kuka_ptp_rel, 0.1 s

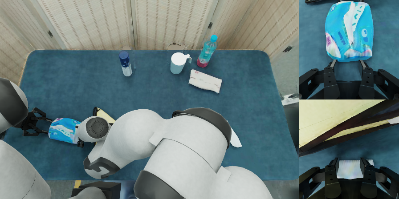R joints 43 40 16 -122 -9 187 118, 300 336 26, 9 46 -88, -98 18 -1, 42. L joints 16 35 33 -124 -42 113 130, 321 519 21, -5 -59 -81, -100 9 0, 43. Camera 155 13 886, 36 2 -93, 6 -100 0

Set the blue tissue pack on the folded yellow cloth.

R: PTP_REL {A1 0.14, A2 0.22, A3 -0.05, A4 0.41, A5 0.06, A6 -0.16, A7 -0.02}
R: GRIP(42.8)
L: PTP_REL {A1 -0.09, A2 -0.19, A3 -0.01, A4 -0.23, A5 0.01, A6 0.11, A7 -0.05}
